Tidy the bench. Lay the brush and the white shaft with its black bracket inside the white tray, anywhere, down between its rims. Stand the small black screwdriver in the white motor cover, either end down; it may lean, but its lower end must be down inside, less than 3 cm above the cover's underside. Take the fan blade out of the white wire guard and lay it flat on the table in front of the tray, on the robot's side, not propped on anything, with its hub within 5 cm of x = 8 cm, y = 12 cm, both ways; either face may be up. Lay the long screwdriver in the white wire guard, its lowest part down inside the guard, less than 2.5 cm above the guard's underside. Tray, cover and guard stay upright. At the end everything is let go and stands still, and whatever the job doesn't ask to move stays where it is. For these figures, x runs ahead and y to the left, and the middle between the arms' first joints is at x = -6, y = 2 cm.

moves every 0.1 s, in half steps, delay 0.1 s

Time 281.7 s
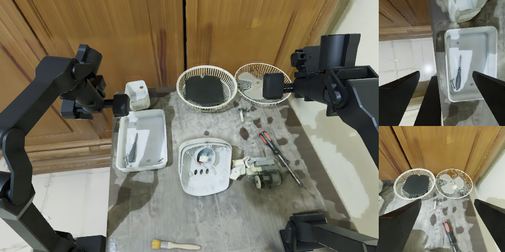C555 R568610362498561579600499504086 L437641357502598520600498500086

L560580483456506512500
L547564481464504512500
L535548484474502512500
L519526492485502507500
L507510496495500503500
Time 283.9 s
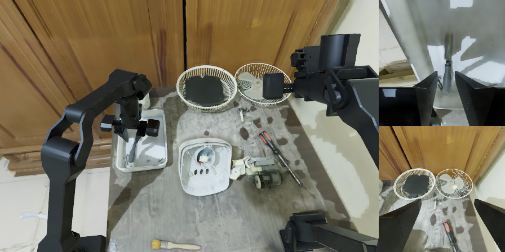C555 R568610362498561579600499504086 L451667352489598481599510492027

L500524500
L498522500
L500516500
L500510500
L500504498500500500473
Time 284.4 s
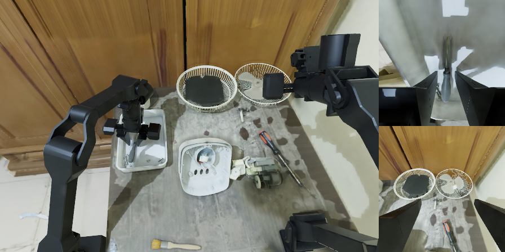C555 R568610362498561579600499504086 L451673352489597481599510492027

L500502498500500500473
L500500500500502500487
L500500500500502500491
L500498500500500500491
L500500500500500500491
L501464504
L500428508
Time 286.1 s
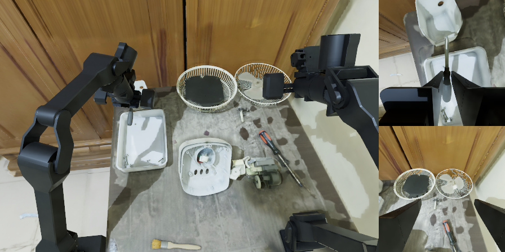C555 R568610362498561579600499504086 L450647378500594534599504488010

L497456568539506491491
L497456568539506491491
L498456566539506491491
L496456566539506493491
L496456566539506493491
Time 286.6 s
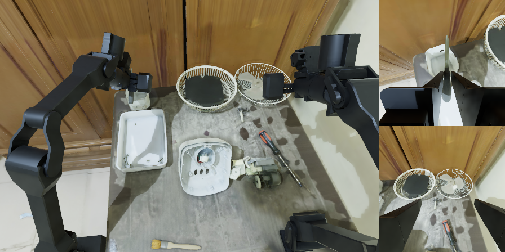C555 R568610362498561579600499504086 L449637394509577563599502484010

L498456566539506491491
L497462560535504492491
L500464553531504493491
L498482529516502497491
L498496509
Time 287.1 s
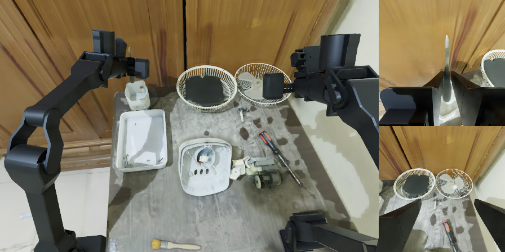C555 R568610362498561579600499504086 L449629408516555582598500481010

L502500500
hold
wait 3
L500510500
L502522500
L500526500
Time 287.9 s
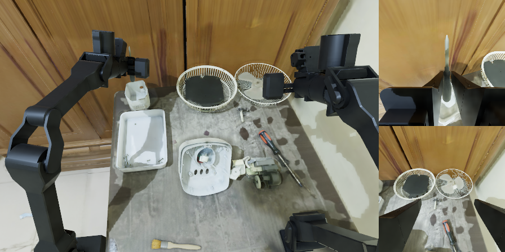C555 R568610362498561579600499504086 L449630409517554583598500480010

L500526500
L498526500
L500528500
L500528500
L500528500
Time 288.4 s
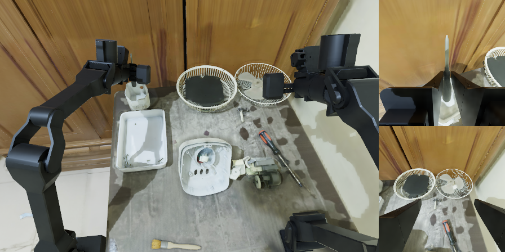C555 R568610362498561579600499504086 L449636409517554583598500480010

L500526500
L498526500
L500526500
L498526498
L500528498
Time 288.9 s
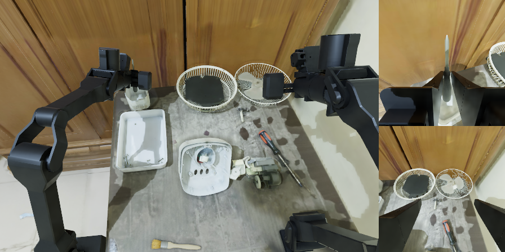C555 R568610362498561579600499504086 L449643408517554583598500480010

L500528500
L500528500
L500526500
L500526500
L500528500
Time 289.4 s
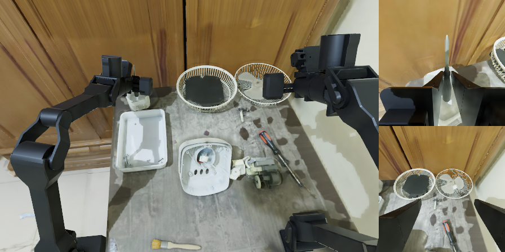C555 R568610362498561579600499504086 L449649408517554583598500480010

L500526500
L500526500
L500528500
L500528500
L500522498
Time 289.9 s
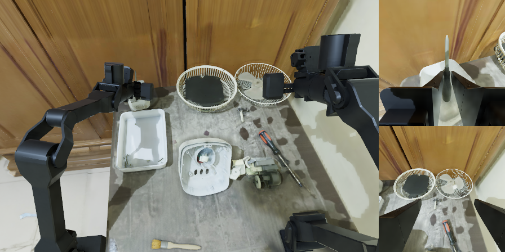C555 R568610362498561579600499504086 L449656408517554583598500480010

L498510500
L500504500500502502515
L500500500500500500515
L498500500500500500514
hold
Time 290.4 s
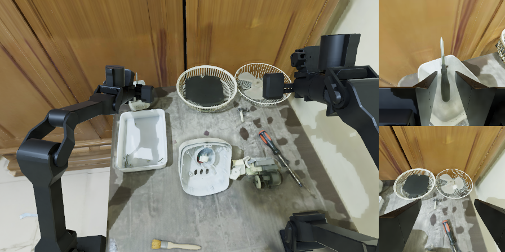C555 R568610362498561579600499504086 L449658408517554582598501480025

hold
hold
hold
L498474480
L494446462
L497430439493502504515
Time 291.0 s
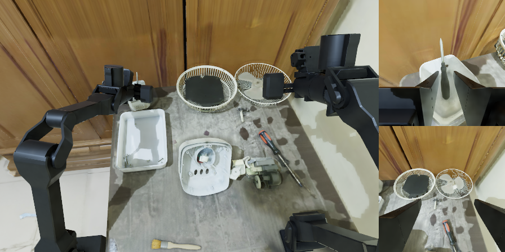C555 R568610362498561579600499504086 L448657407517554582598501480023

L508430425485506505515
L516436415477510509505
L521440411472514510500
L523440409470514511500
L523440409470512511500
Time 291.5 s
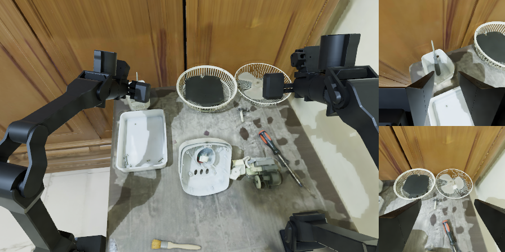C555 R568610362498561579600499504086 L450639389518566573596503473037

L523442409472512510500
L523444409470512511500
L521442409470512511500
L520440407470514513500
L519448418474512510500
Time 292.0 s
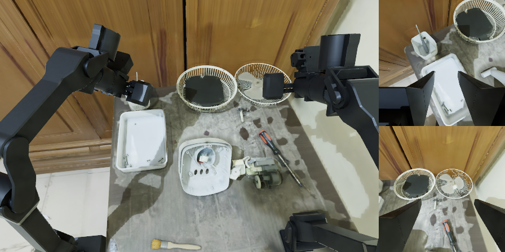C555 R568610362498561579600499504086 L457621365519586548592502461037

L516454427475510510500
L509476459487506505500
L503492487
hold
hold
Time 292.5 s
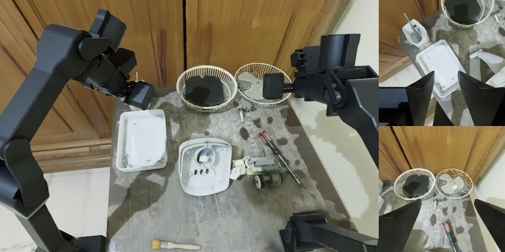C555 R568610362498561579600499504086 L460613354517592536589502455037

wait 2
L507506494498502500500
L528516479497512503500
L554534457493524506500
L577550434490536508500
L590566408488544511500
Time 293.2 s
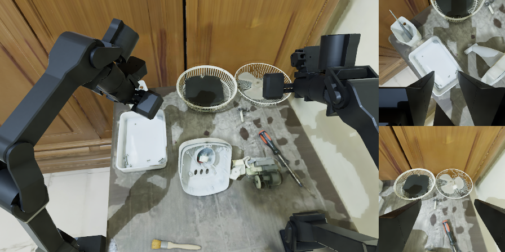C555 R568610362498561579600499504086 L468618348518593531584502445037

L593578385487552515500
L585586364485558518500
L570592347486562520500
L550596339488562519500
L525594337490562519500
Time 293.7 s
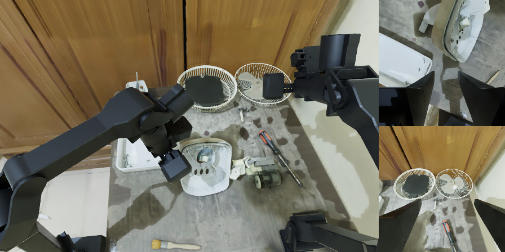C555 R568610362498561579600499504086 L488638315515598511548502412037

L502592344490560519500
L483582358492556518500
L469572378494550518500
L464558403495542513500
L468544431496530511500
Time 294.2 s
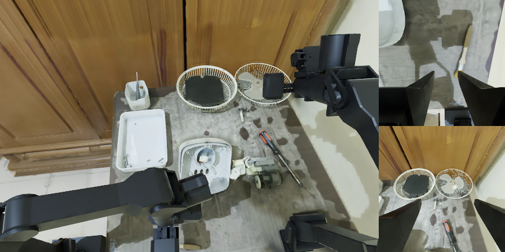C555 R568610362498561579600499504086 L486658280501600499501499400037

L479528462499518506500
L493510485500506502500
hold
hold
hold
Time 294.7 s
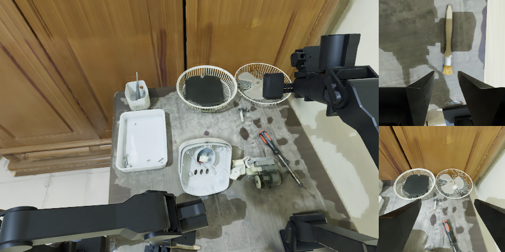C555 R568610362498561579600499504086 L482662272497600498489498401037

hold
L504508499
L507518496
L509524494
L508524492
L507524494
L507524494
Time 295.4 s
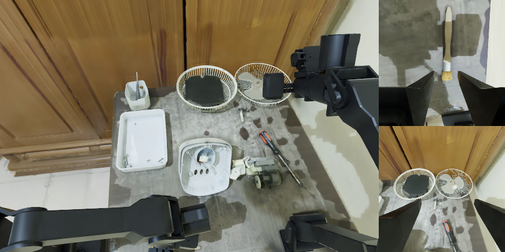C555 R568610362498561579600499504086 L484666271498600498490498401037

L505524497
L503526497
L502526498
L500524500
L498516500
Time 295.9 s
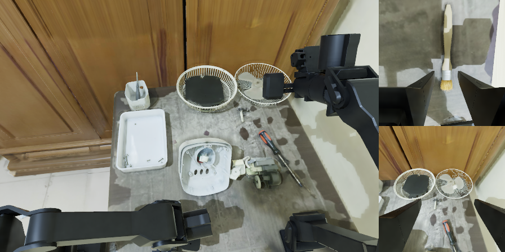C555 R568610362498561579600499504086 L485672271498600498490498401037

L498510500
L500504500500500500463
L500502500500498500463
L500502500500500500478
L500502500500500500488
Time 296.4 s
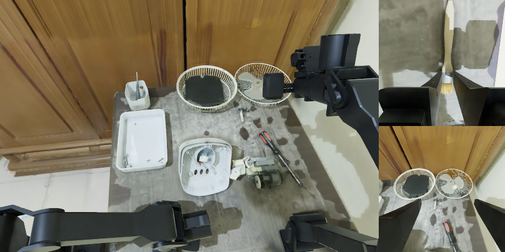C555 R568610362498561579600499504086 L485674271498600498490498401013

L498502500500500502488
L498502500498500500488
L497468505500496500490
L494436510500494500490
L489432525500480498490
L480446537500466498490
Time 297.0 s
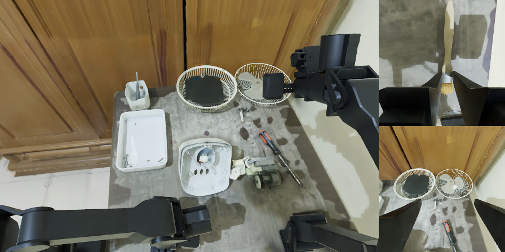C555 R568610362498561579600499504086 L484667272498600498494498400013

L477454546502458498490
L477454546502458498490
L475454546500458498490
L476454548500458498490
L476454548500460498490
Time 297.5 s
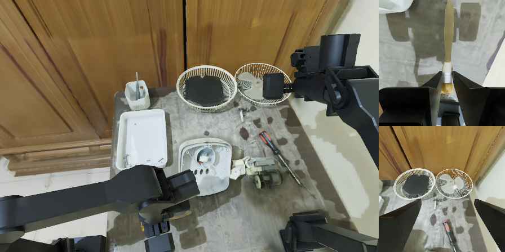C555 R568610362498561579600499504086 L479655284499600499529499404013

L476456548502460500490
L477454546502460498490
L477454546500458498490
L476454548500458498490
L475454546500460498490
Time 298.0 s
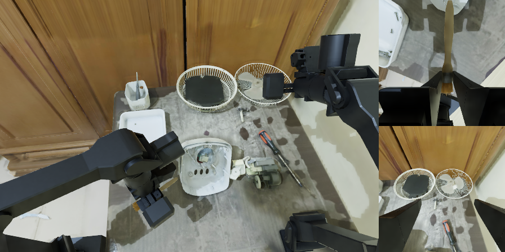C555 R568610362498561579600499504086 L473644296500600499561499421013

L479460544502462498490
L480464539502466498490
L491478523500482500490
L497492507
hold
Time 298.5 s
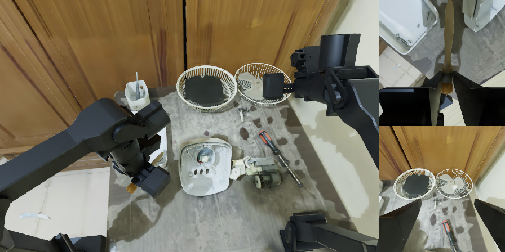C555 R568610362498561579600499504086 L468636305501600500579499439013

hold
hold
L501504512500494498490
L500516547500476500490
L498530595500454500490
L486548632498436500490
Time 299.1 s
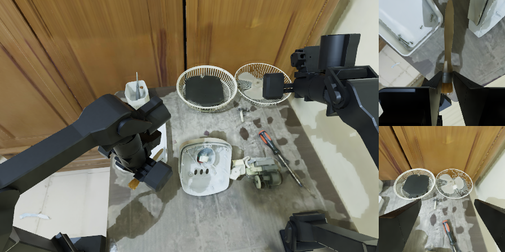C555 R568610362498561579600499504086 L469638311501600499585499447013

L466564653498426500490
L446576655496424501490
L435578639498430500490
L434568609498444500490
L454544568500464500490
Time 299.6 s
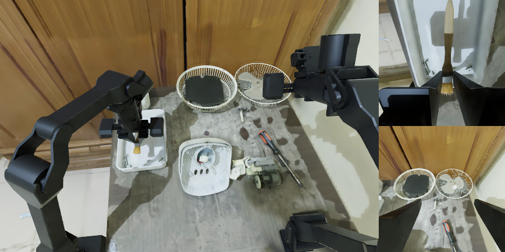C555 R568610362498561579600499504086 L457656346500600498600501506013

L483516526500486500490
L499502506
hold
hold
hold
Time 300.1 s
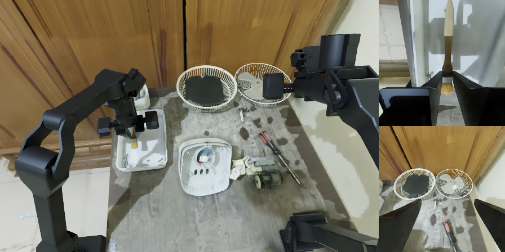C555 R568610362498561579600499504086 L453660352499600497599501516013

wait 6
L500510498
L499520494
L499524494
L499522496
L499524496
L499524496
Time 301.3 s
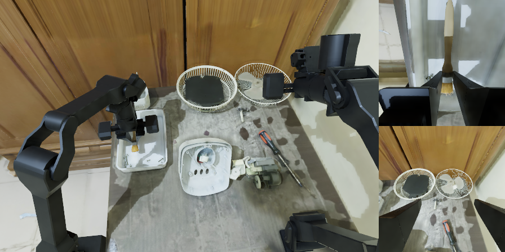C555 R568610362498561579600499504086 L452665351499600497599501516013

L500524498
L500524498
L500524500
L500526500
L500518500
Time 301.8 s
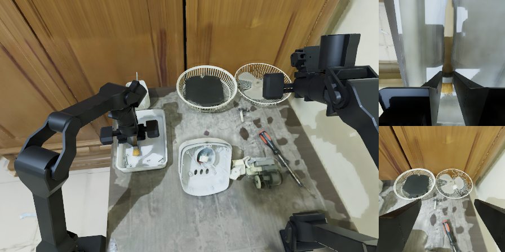C555 R568610362498561579600499504086 L452671350499600497599501516013

L500510498
L500504500500500500518
L500502500500500500518
L502500500500500500517
hold
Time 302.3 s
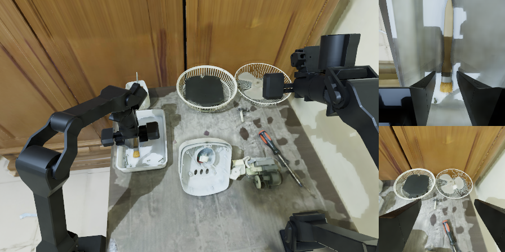C555 R568610362498561579600499504086 L452673350499600497599501516033

hold
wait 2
L498466498
L493432497
L461416488504490499540
L434424480506478499540
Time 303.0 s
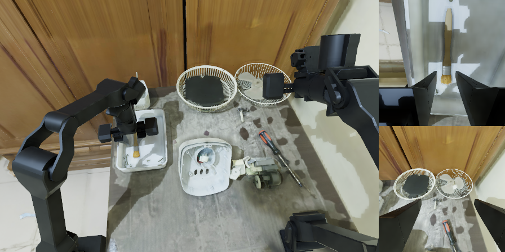C555 R568610362498561579600499504086 L451665350500600497598501518037

L414434472506472499540
L413436470506472501520
L411438471506472501506
L410438471506472499500
L410436471506472499500
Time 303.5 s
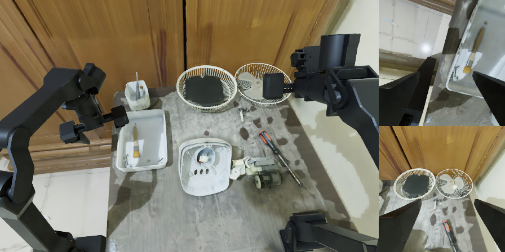C555 R568610362498561579600499504086 L432649344500600502593499537087

L411436471506472501500
L420444473506474501500
L429450475506478499500
L460472486504488499500
L489490494
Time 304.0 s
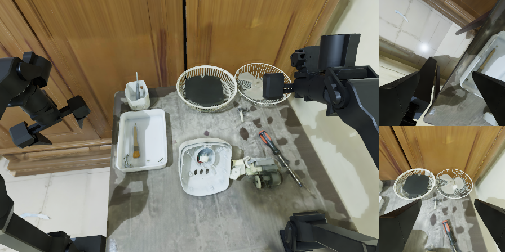C555 R568610362498561579600499504086 L410634337499600508581496559085

hold
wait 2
R499500504
R500502518498500498500
R500504537496498499500
R502506555493498497500
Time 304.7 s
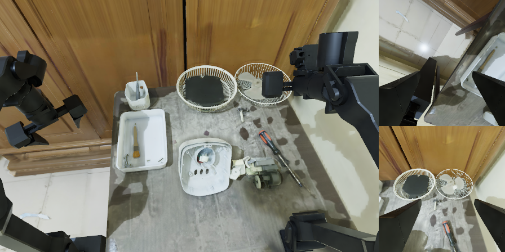C555 R568610364498562578600499504086 L409633337499600508581496559085

R503514569491496496500
R502524584489496496500
R505534597487496497500
R507544605487494497500
R510556608487494497500
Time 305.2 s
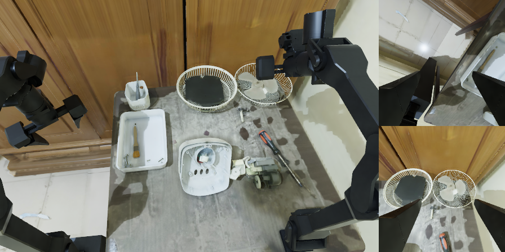C555 R569616384497569572600497507086 L409633337499600508581496559085

R512570608487494497500
R515584605485494499500
R516592599485494499500
R516598591487494499500
R517598578489494498500
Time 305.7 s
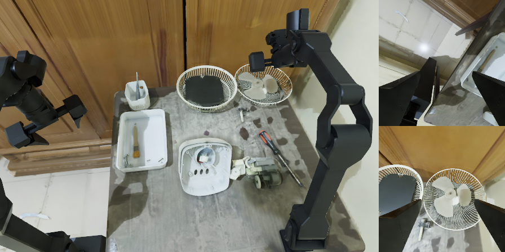C555 R572637410495578563599497513086 L409633337499600508581496559085

R519594566490494500500
R516586552490496500500
R513576540492496500500
R510556528
R506532517
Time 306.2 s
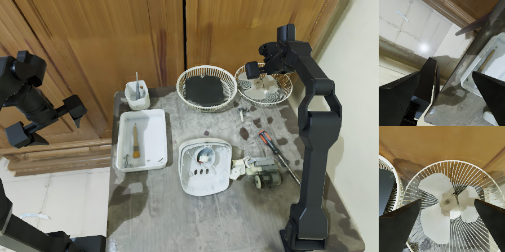C555 R576659423492583556599498517086 L409633337499600508581496559085

R503512505
hold
hold
hold
hold
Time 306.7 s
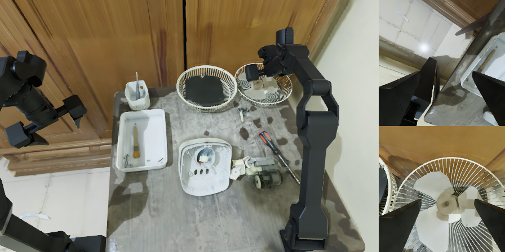C555 R576662424492583555599498517086 L409633337499600508581496559085

hold
R500512502496500499474
R500522502492498500474
R500526502492498500487
R502528502492500500508
R502528502494500501500
R500526502
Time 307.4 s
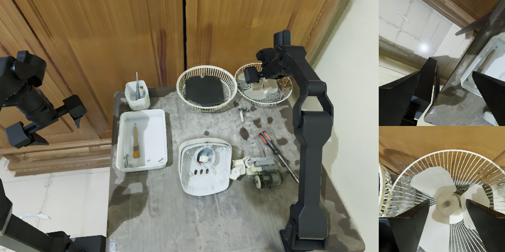C555 R576666424492586551598499518058 L409633337499600508581496559085

R500528502498500500500
R500526502
R502520500
R502510500
R500504500500500500460
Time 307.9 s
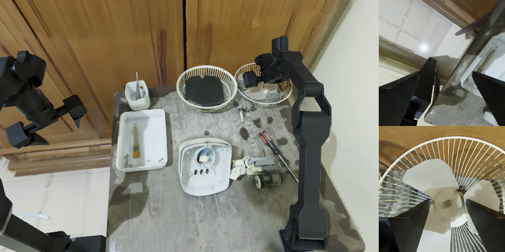C555 R577673424491587549598499518058 L409633337499600508581496559085

R500502500500500500460
R500502500500500500460
R500504500498500500460
R500504500498500500460
R500500500500500500460
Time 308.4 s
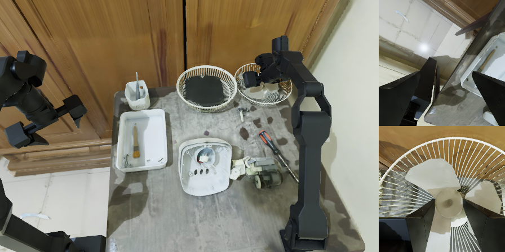C555 R577672424491586549598499518041 L409633337499600508581496559085

R500464500506500499490
R500426500510500500490
R477396497518496500490
R456388495523492503490
R433396492526488505490
